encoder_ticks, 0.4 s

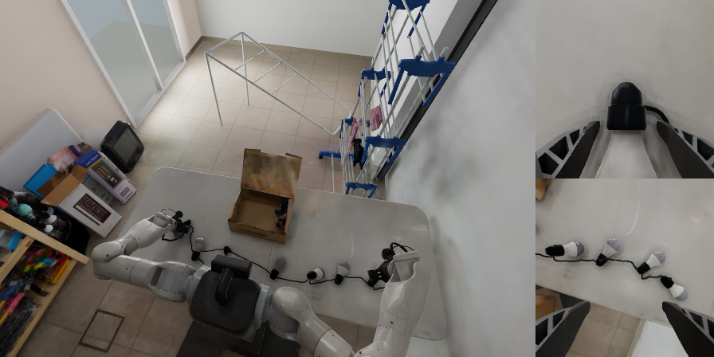R joints -40 38 43 -101 40 49 76, 226 -536 370, 21 2 -98, 37 -93 6, 78. L joints 79 -1 -42 -94 -77 28 -6, 357 455 29, 39 -10 -92, -24 -97 1, 63. Camera -139 -166 1412, 56 14 -82, 24 -97 0
1589,2482,2539,897,2506,2609,2912,78,2944,2032,1569,980,1170,2371,1974,63

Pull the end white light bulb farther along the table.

1589,2482,2539,897,2506,2609,2912,79,2939,2009,1566,998,1186,2377,1972,62
